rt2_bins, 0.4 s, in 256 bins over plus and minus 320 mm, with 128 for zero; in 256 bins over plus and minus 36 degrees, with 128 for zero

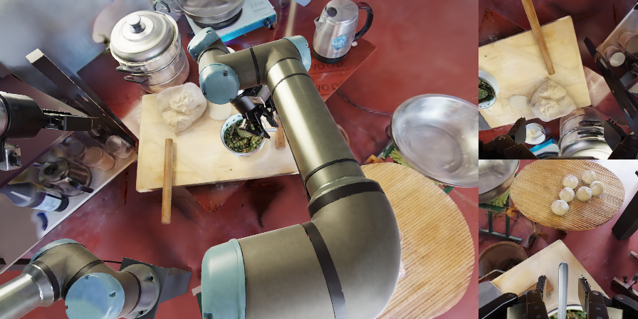R 535 -22 179, -18 -51 -84, -95 32 0, 40. L 370 370 410, 47 1 -88, 0 100 2, 87. Camera 181 -90 852, 34 19 -92, 22 -97 -12

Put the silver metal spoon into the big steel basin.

0 128 128 128 128 129 127 255 128 128 128 128 128 128 0
